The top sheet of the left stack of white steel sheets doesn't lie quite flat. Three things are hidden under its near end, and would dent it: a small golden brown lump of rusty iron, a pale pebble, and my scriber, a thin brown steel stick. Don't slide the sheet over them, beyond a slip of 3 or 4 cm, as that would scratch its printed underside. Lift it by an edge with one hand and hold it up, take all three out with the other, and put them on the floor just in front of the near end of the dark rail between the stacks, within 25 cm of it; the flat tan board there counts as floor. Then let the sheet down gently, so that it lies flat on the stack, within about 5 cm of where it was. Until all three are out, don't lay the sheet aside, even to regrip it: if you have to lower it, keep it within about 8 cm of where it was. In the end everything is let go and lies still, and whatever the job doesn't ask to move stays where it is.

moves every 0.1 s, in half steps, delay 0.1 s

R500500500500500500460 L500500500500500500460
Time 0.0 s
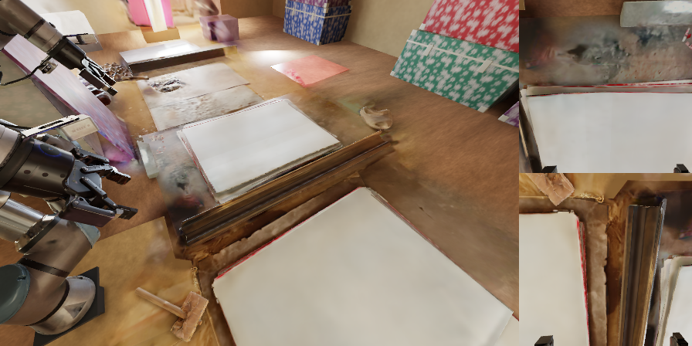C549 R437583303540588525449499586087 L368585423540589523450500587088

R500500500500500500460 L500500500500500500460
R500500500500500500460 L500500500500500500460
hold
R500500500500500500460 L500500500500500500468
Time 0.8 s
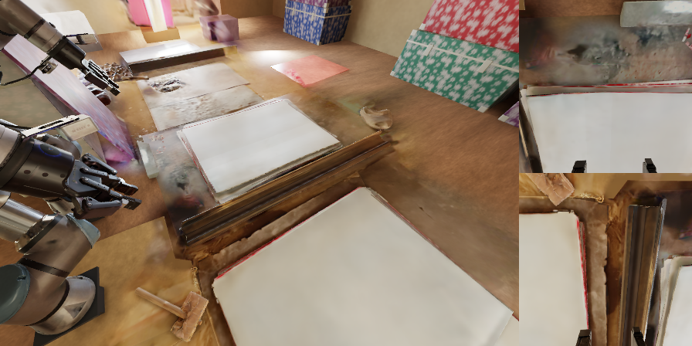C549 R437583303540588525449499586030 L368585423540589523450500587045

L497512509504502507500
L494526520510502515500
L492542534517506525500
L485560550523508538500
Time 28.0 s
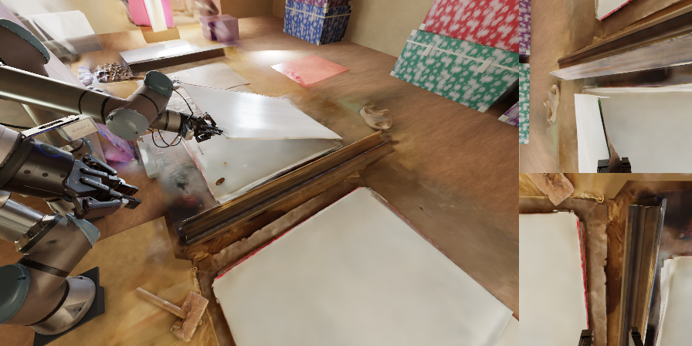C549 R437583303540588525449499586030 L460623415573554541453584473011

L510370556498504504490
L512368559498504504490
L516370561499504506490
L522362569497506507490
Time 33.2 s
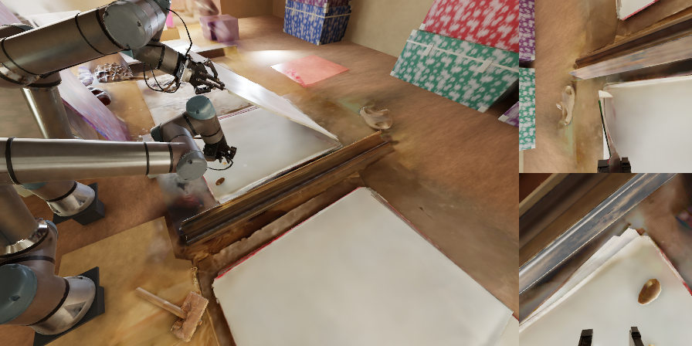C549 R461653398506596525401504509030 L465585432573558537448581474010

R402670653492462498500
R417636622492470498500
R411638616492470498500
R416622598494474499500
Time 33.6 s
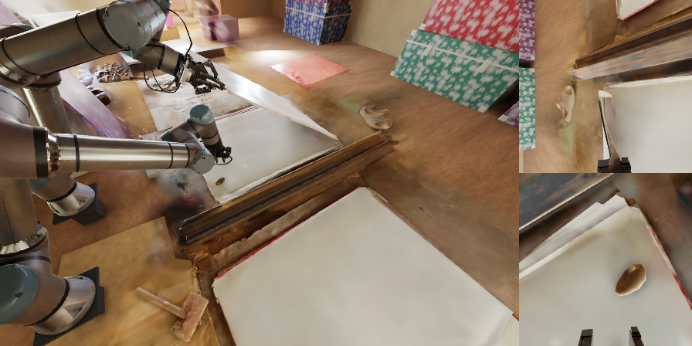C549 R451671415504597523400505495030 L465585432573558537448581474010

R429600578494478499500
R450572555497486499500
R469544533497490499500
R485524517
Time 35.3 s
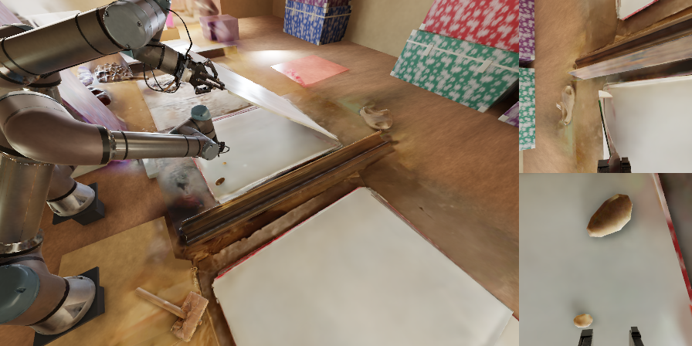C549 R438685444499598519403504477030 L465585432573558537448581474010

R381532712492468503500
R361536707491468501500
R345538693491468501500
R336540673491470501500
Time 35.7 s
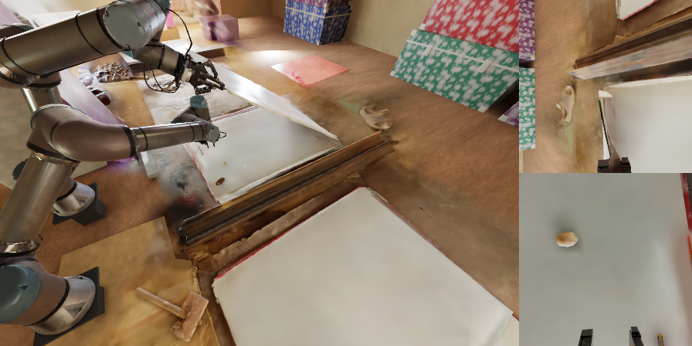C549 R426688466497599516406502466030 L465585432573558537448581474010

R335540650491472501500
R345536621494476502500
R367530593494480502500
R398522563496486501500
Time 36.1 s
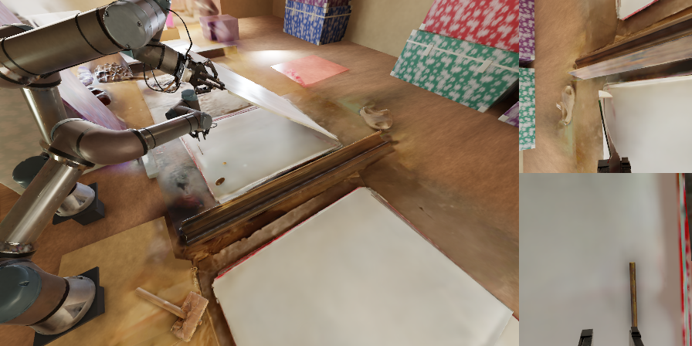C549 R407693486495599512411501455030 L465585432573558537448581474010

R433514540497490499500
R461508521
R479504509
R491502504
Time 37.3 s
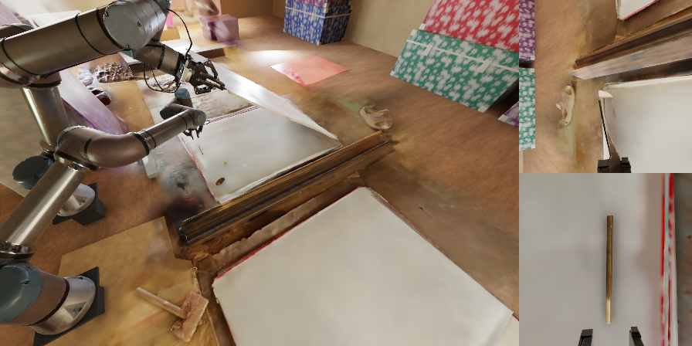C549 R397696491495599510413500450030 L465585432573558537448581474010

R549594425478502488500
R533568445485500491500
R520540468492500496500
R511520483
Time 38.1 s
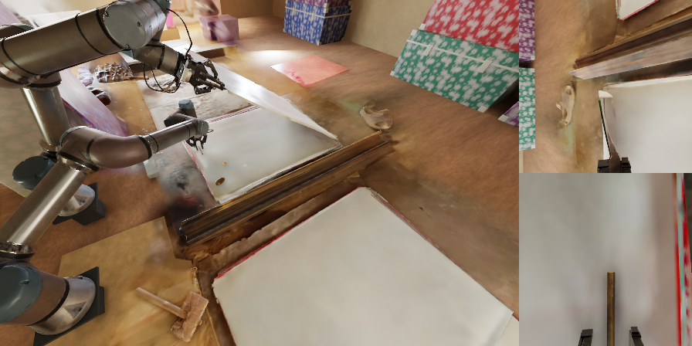C549 R403710481500600500413500450030 L465585432573558537448581474010

R502492503
R501492504
R499494503
R499496503
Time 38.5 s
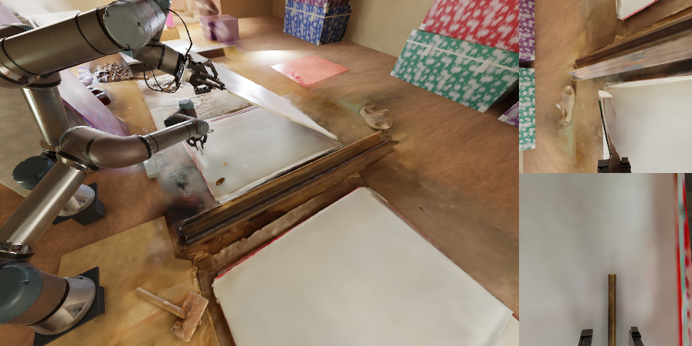C549 R403709481500600500413500450030 L465585432573558537448581474010

hold
hold
hold
hold
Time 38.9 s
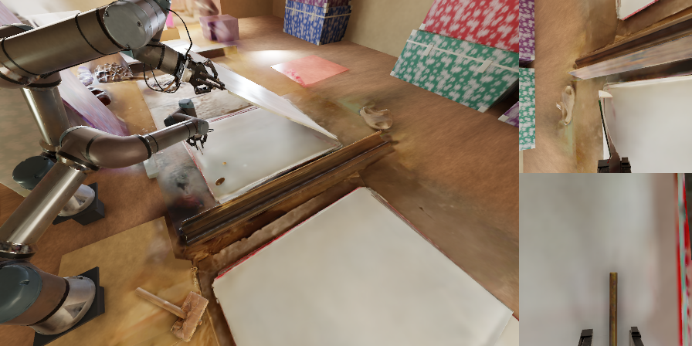C549 R403708481500600500413500450030 L465585432573558537448581474010

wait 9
R499504498
R499506498
R500506500
R500506500
R500506500
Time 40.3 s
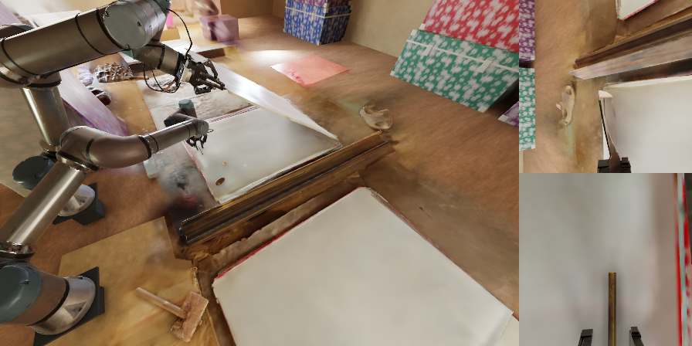C549 R403709481500600500413500451030 L465585432573558537448581474010

R500506500
R501506502
R500506500
R500506500
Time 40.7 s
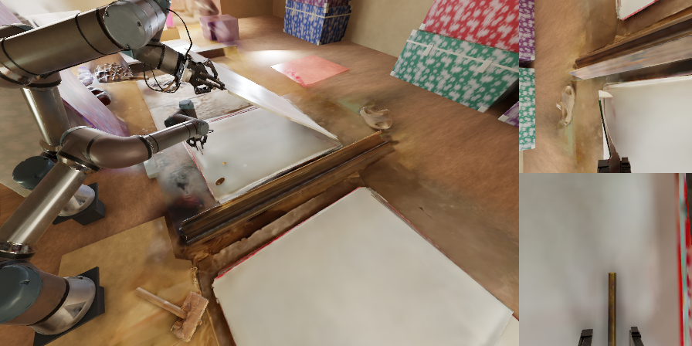C549 R403710481500600500413500451030 L465585432573558537448581474010

R501504502
R501506502
R500506500
R501506502
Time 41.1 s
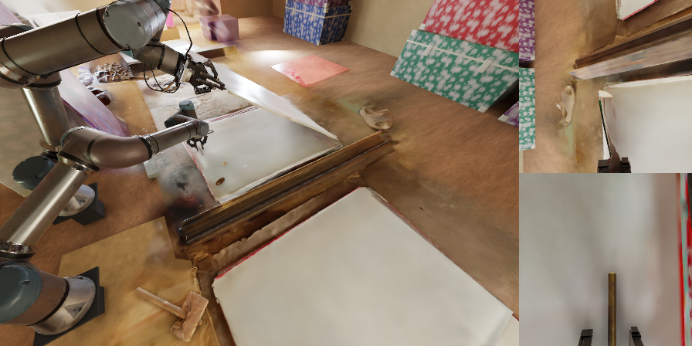C549 R403711481500600501413500451030 L465585432573558537448581474010

R500500500
hold
R499498498
R499496498
R499494498
R501492497
R501490497
R499490498
R500488500
R501488502
R501488502
R502488503
R502488503
R502490503
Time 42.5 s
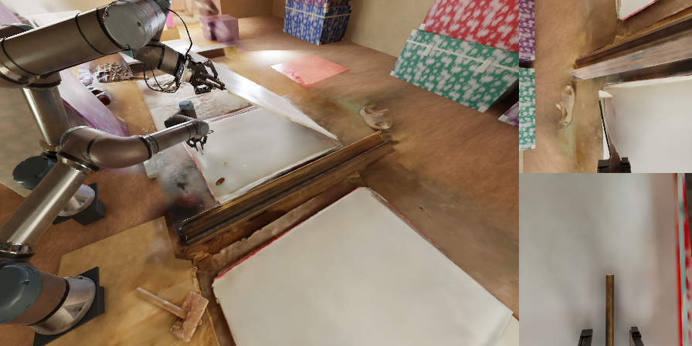C549 R403711481500600500413500451030 L465585432573558537448581474010

R502496503
R502502503
R501504502
R501506502
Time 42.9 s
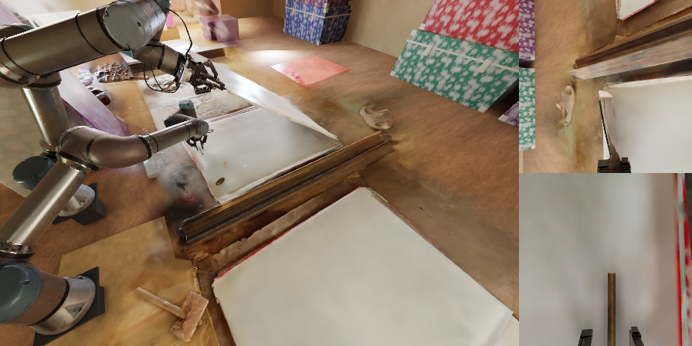C549 R403709481500600500413500451030 L466585432573558537448581474010

R500508500
R499508498
R499510498
R499510498
R499510498
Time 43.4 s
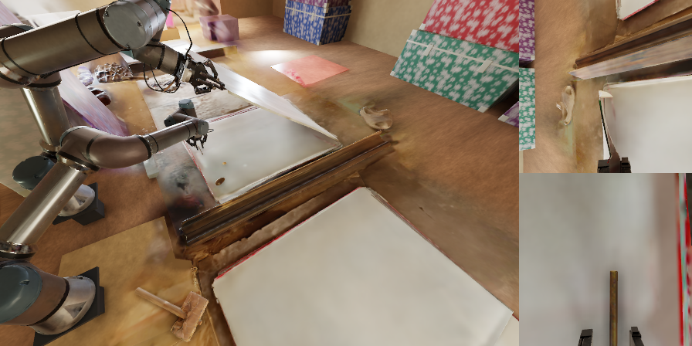C549 R403709482500600501413500451030 L466585432573558537448581474010

R499508498
hold
hold
hold
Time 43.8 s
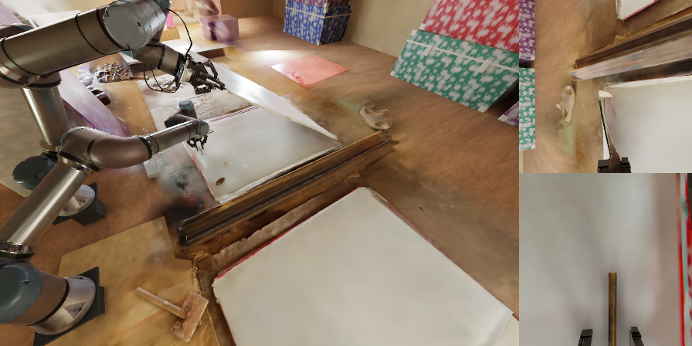C549 R403710481500600500413500451030 L466585432573558537448581474010

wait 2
R500496500
R500494500
R502494499500500500470
R502494499500500500470
R502496499500500500470
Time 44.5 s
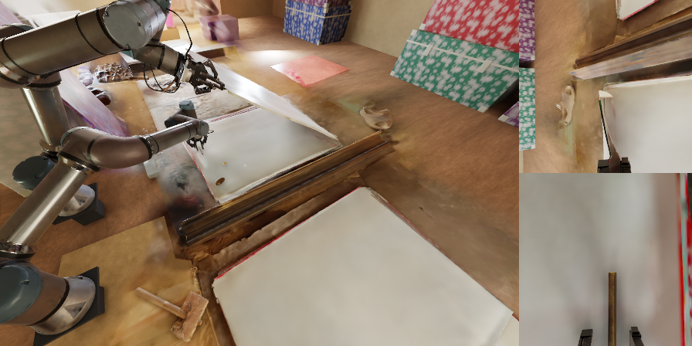C549 R403711481500600500413500451030 L466585432573558537448581474010

R502496499
R499466498500500500486
R500440500500500500495
R500396500500498500495
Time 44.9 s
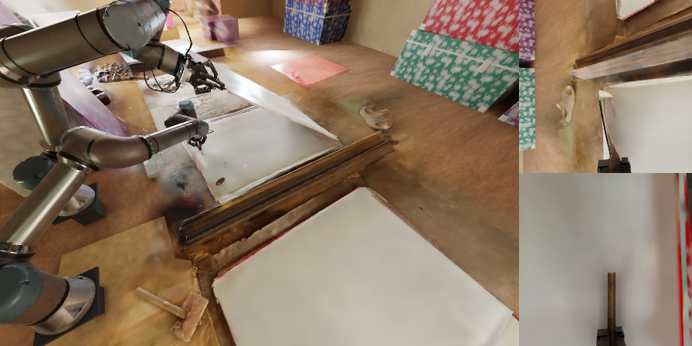C549 R403709481500600500413500451006 L466585432573558537448581474010

R500360500500496500495
R501378502
R500408500
R500442500
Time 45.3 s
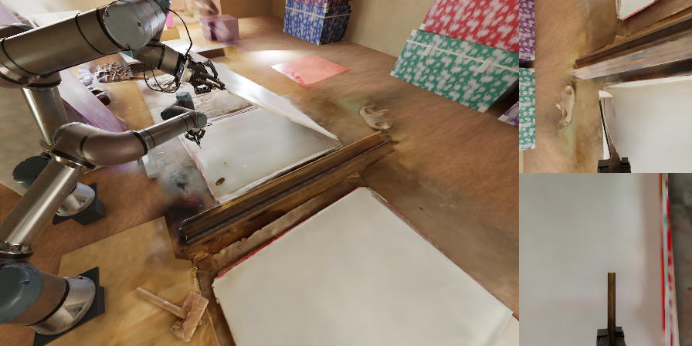C549 R403696481500600500414500449006 L466585432573558537448581474010

R500468500
R500480500
R501488502
R501492502
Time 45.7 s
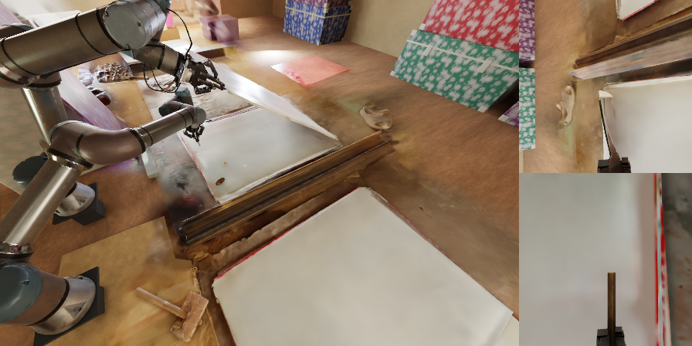C549 R403692481500600500414500449006 L466585432573558537448581474010

R501496502
hold
hold
R502502499
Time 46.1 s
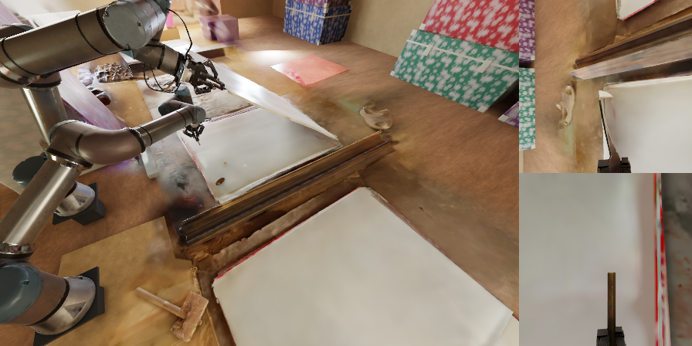C549 R403691481500600500414500449006 L466585432573558537448581474010

R506506491
R513508484
R522514471
R532520457
R540524445
R546528429500498500495
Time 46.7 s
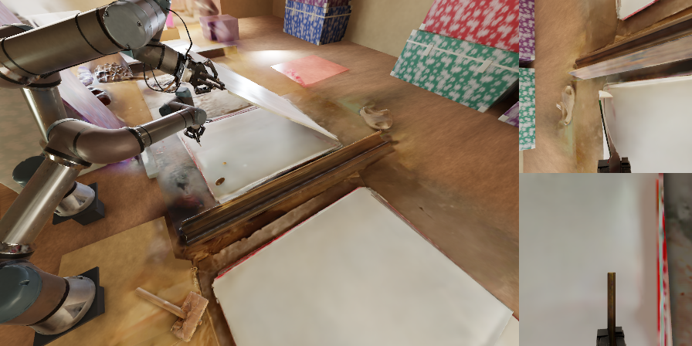C549 R406693478500600500414500449006 L466585432573558537448581474010

R550532412
R552536394500496500495
R553538377
R549540357500496500495
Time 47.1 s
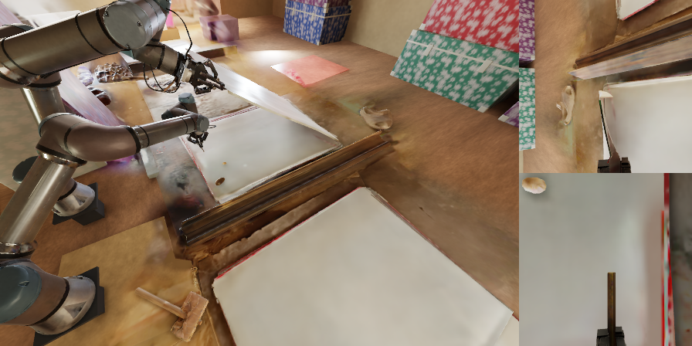C549 R411696469500600500415500448006 L466585432573558537448581474010

R543542340500496500495
R536544323500494500495
R525544306
R513542290
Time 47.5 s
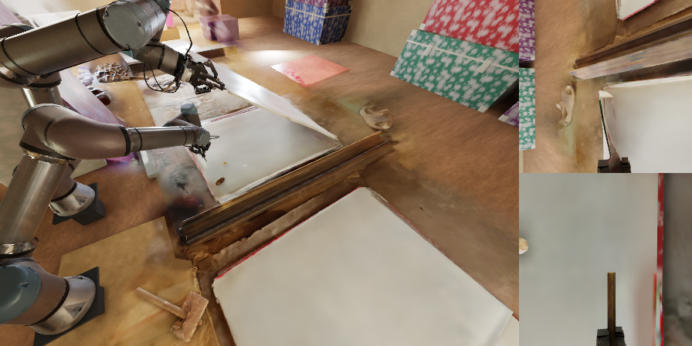C549 R417701448500600501416500446006 L466585432573558537448581474010

R499540278498494501494
R484538266
R469534257498494501495
R452532249
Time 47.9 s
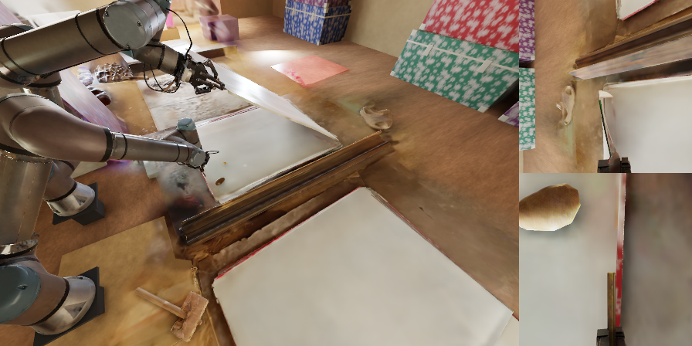C549 R417706422500600500417500444006 L466585432573558537448581474010

R435526246500494500494
R446520306
R434516306
R423512304
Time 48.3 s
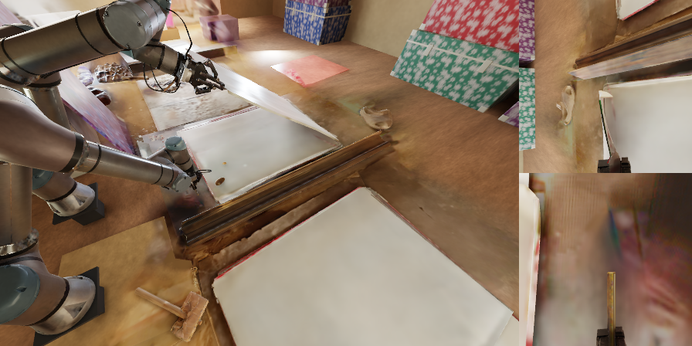C549 R412708397500600500418500443006 L466585432573558537448581474010

R407510290500496500494
R393506280
R382502281500496500494
R376498290
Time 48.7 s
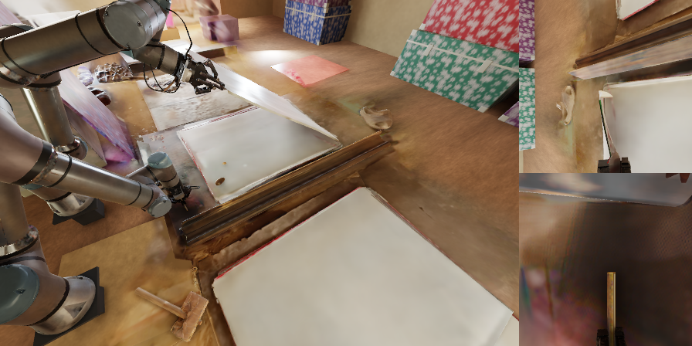C549 R402709373500600500419500441006 L466585432573558537448581474010

R374496303500496500494
R374494317
R379492335500496500494
R387490354
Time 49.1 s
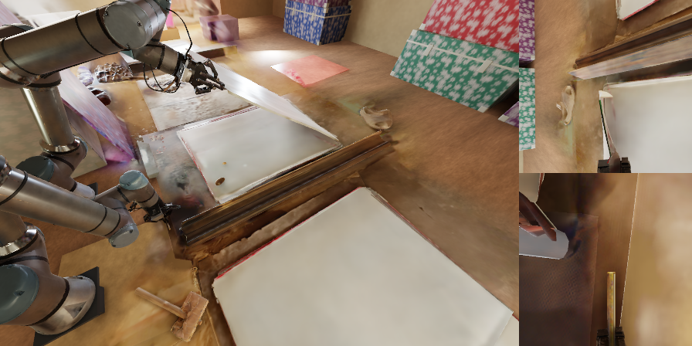C549 R387709349500600501420500440006 L466585432573558537448581474010

R397490376
R410490396498496501494
R427492419
R447494442
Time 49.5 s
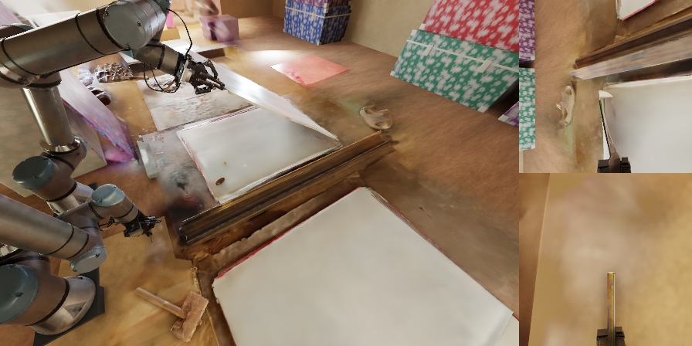C549 R374707332500600500421500439006 L466585432573558537448581474010

R466498463
R480500477
R490500488
R493500493
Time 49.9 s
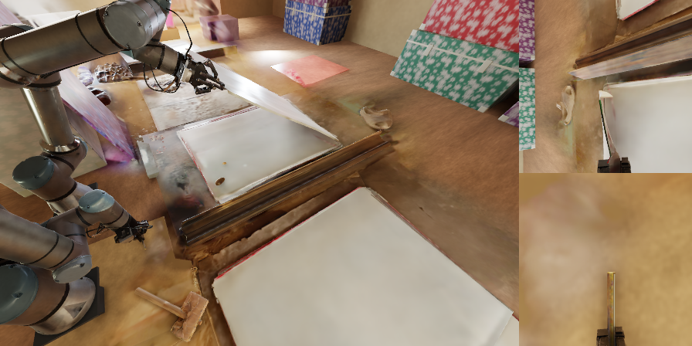C549 R370707328500600500421500438006 L466585432573558537448581474010

R497500495
R498500497
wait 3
R500510500
R500520500
R500522500
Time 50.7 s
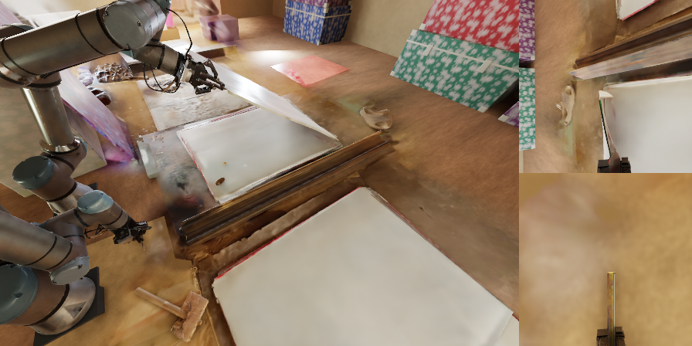C549 R370707328500600500421500438006 L466585432573558537448581474010

R500522500
R500514500500500500514
R498508501500500500513
R498504501500500500513
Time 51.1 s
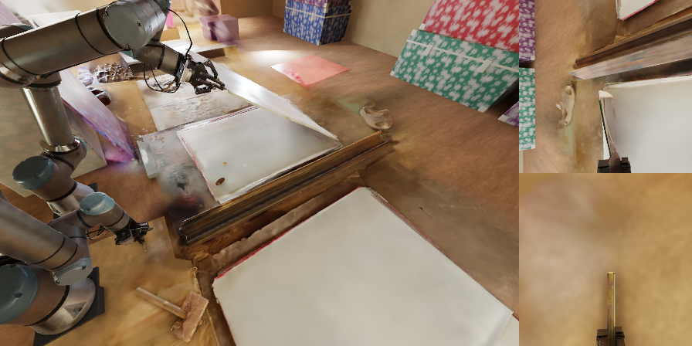C549 R370709328500600500421500438006 L466585432573558537448581474010

R498502501500500500513
R500476500
R500452500
R521424532500514500517
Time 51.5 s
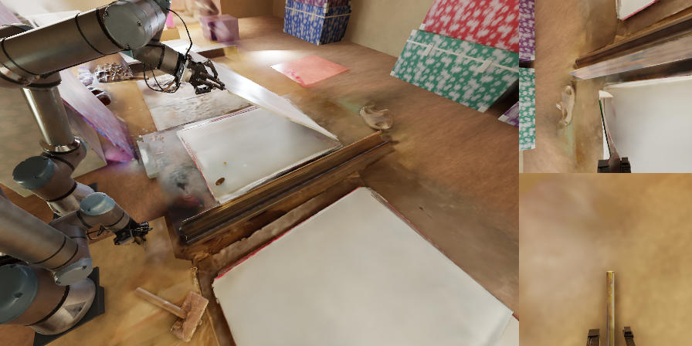C549 R369709327499600500421499438019 L466585432573558537448581474010

R542406563502526499517
R540422560502526499517
R530442550502520499517
R518462531500512500500
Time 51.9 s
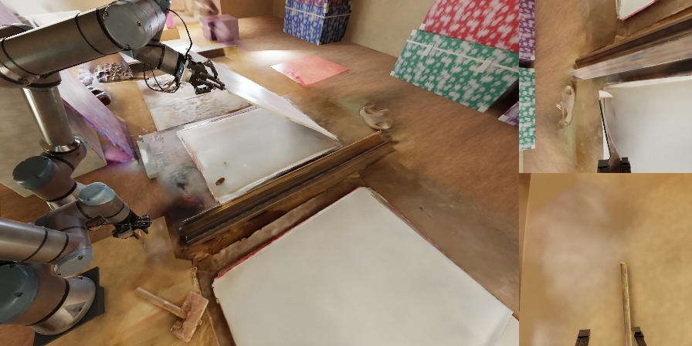C549 R373700332500600500417500444035 L466585432573558537448581474010

R509480518500506500500
R504488509
R503494505
R502496503
